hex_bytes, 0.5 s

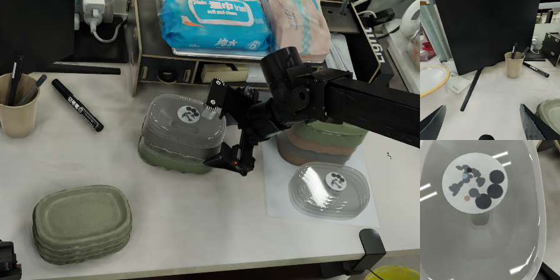R 166 724 587, -56 82 12, 19 -1 98, 87. L -195 629 319, -29 13 95, 96 4 29, 88. Camera 772, 17 76 62, 98 -21 0

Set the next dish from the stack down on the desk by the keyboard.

83E7FC7997F87FD7F2282800800800800800800000
